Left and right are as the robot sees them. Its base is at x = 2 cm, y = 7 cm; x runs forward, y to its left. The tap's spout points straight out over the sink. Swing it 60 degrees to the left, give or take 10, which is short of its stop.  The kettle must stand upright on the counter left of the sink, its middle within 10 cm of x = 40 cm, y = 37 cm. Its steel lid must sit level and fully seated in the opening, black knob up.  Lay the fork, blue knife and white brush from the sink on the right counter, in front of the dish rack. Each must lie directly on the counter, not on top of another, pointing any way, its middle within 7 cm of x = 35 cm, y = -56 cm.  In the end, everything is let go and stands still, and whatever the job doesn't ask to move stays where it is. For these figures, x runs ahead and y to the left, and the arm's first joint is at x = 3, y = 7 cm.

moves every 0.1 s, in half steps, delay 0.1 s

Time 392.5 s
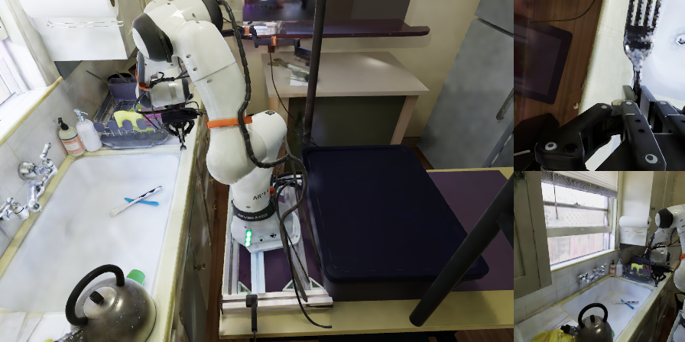C542 R417697524501600497404500473008e453556444

R500500591496484498492
R499502574496488498492
R497502578497488500492
R495502582497486500492
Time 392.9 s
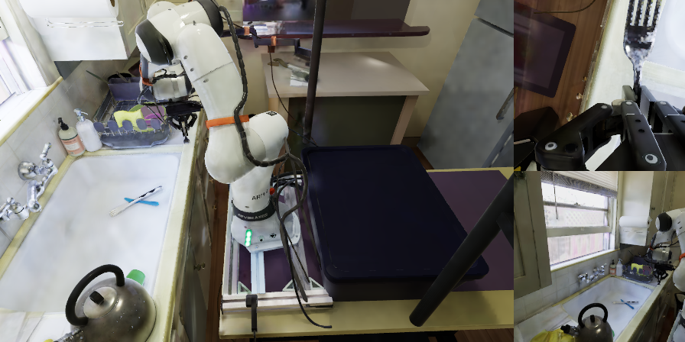C542 R418697536501600497405500470008e452560449

R494502590497486500492
R491504599496486498492
R487506604496488498492
R484508591497488500492
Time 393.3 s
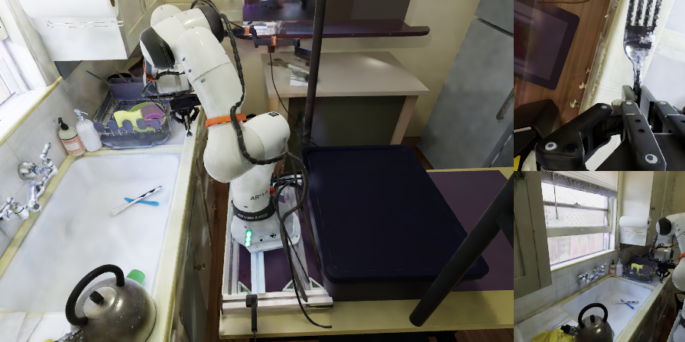C542 R419696548502600497406501467008e451566455

R477512592497490500492
R473514593497490500492
R473512574496492501492
R472518573497492500492
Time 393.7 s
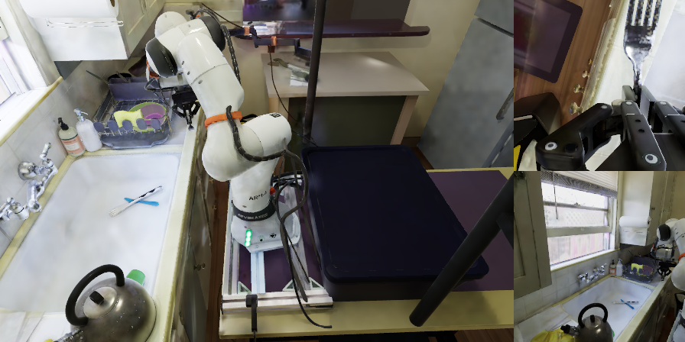C542 R418696561502600497406501466008e451574462

R474522569497492500492
R474520560497492500492
R476530546497492500492
R480534532497494500492
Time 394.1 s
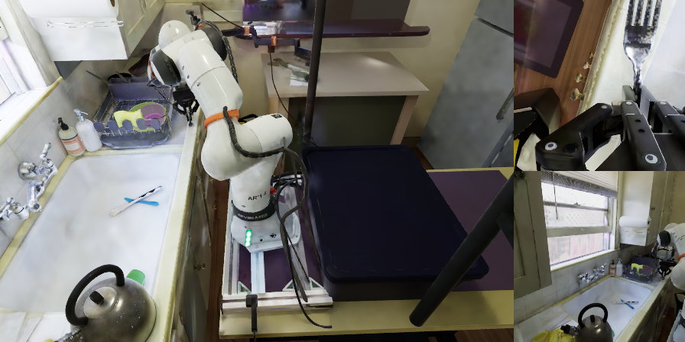C542 R416699569502600497406501465008e451583468

R481536521497494500492
R482528512497494500492
R484522506498494501492
R484518503
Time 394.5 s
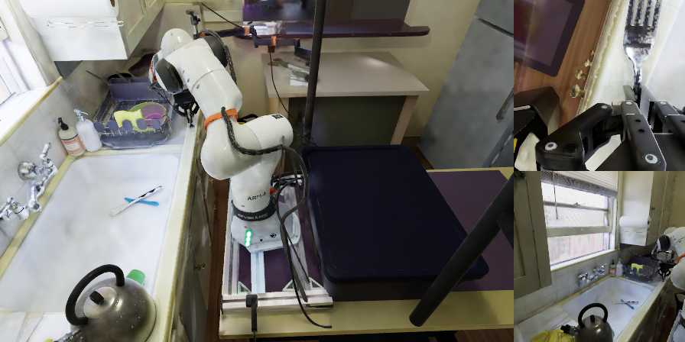C542 R416704573503600497407501464008e451590471

R486516501
R486518501
R484520503
R484516503
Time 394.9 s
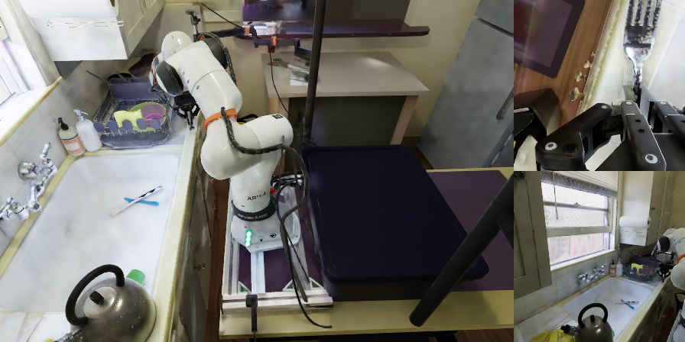C542 R416706572503600496407501464008e451591471

R484510506
R484506506
R484502506
R484500506
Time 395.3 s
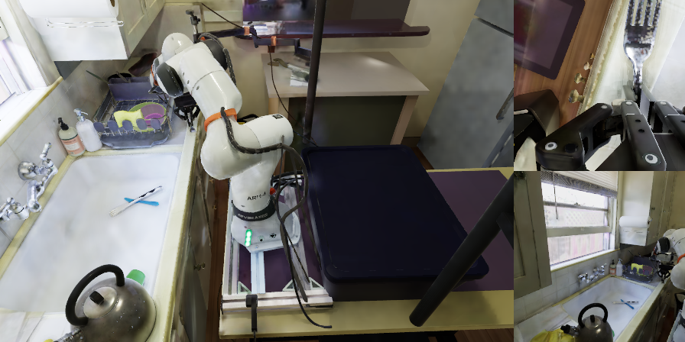C542 R416708572503600496407501464008e451593472

R484502506
R487502506
R491502505
R494502502
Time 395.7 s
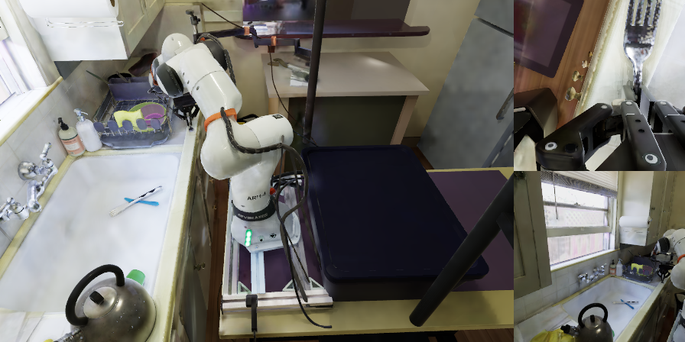C542 R414708572503600496407501463008e451593472

hold
hold
hold
hold
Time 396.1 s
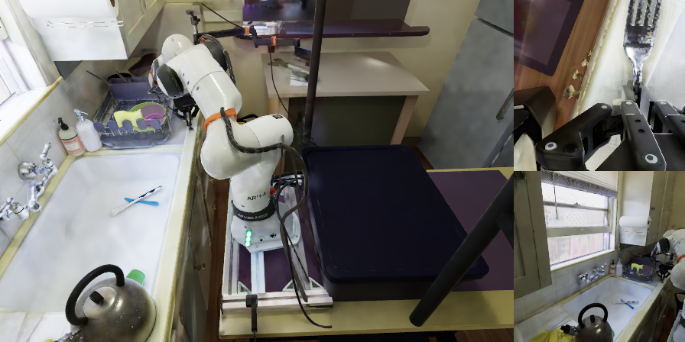C542 R414708573502600496408501462008e451594472

hold
R499500498498502501514
R499498498498502501508
R502498499498502501508
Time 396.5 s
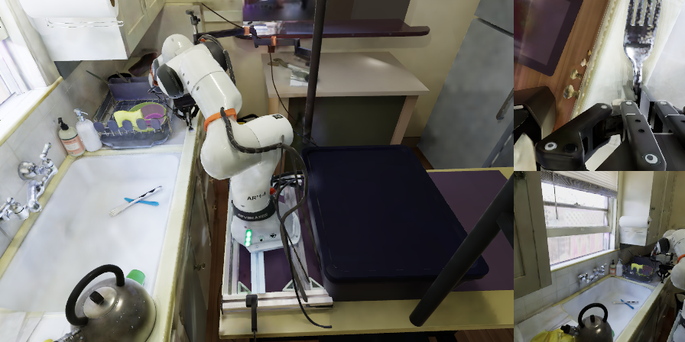C542 R414708573502600496407500462013e451594472

hold
R502476499
R499452498
R504440471499504498500
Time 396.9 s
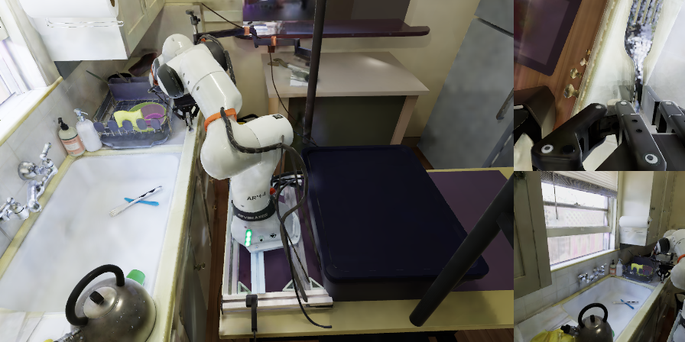C542 R414707574501600497407500463016e451593472

R514434439497508497500
R519446429497510497500
R527460407496514495509
R535474395499518496509
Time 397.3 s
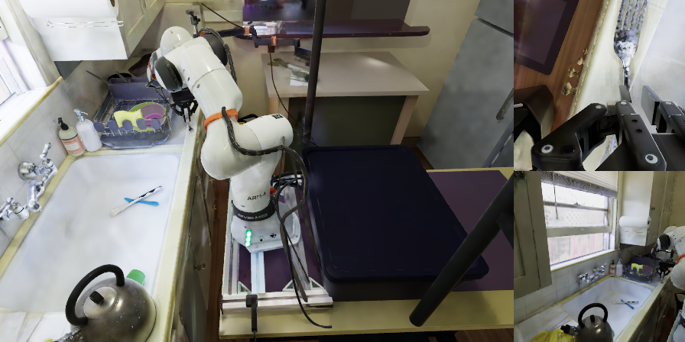C542 R413701570500600496407498464017e451587469

R541484383499522496506
R538486398499518496500
R539484393500520497505
R539482390502520496505
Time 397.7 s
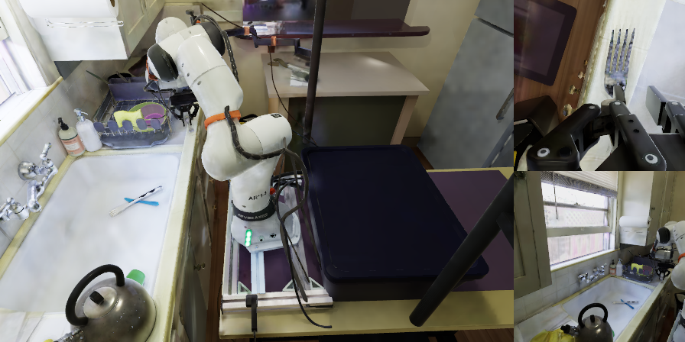C542 R415700559500600495405499469026e450577463

R541480380502522496500
R536480400500518497500
R527482395502522499500
R520482393502526499500
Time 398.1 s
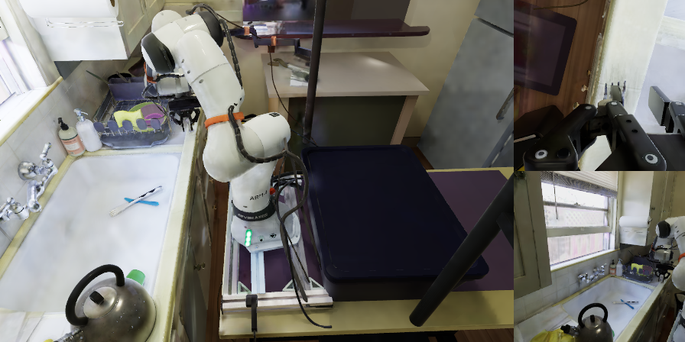C542 R418700548501600495403500476030e450568457

R517486382503530497500
R515486402503524497500
R504488401502528499506
R494490401502534499506
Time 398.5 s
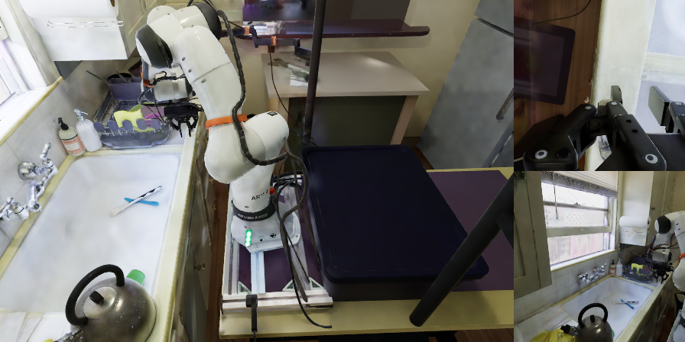C542 R417700536501600496401500486031e450562451

R484492396502538499500
R491492417502530499500
R479494418503532497500
R472496422503536497500
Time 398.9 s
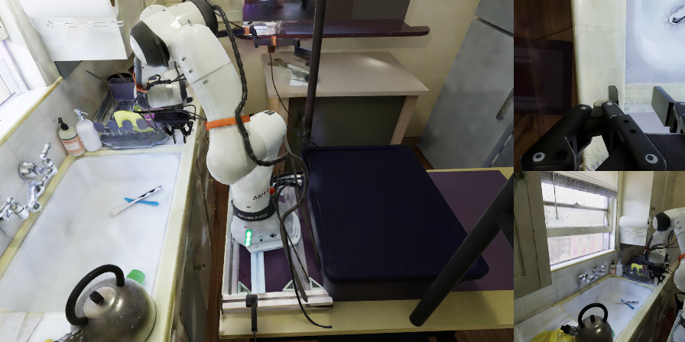C542 R413700525500600496400500500036e449559445

R466498422503540497500
R455506420503542497500
R452512423503544497500
R457514432503542497500
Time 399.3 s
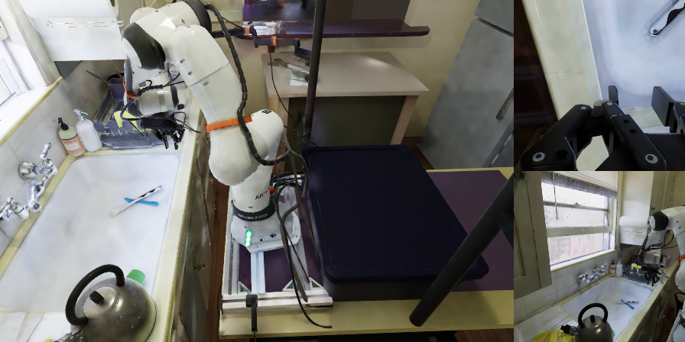C542 R404702515500600496401500517036e446558440

R456524440503544497500
R455536449503544497500
R457540458505542496500
R452550464505542496500
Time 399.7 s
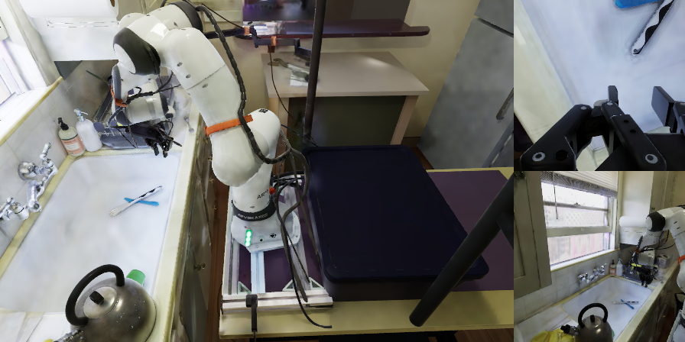C542 R395705506499600496406500535036e441559436

R445556471505542496500
R443558475505542496500
R441566479505542496500
R437570480505542496500
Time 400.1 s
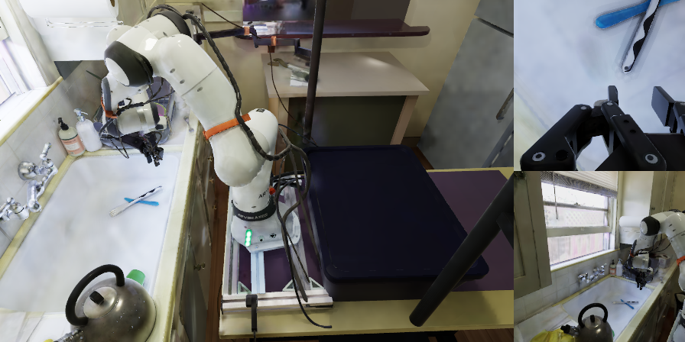C542 R387712500499600497415501552036e435565433

R436572483503542497500
R444578486504536499500
R455578490504530499500
R468574496504524499500
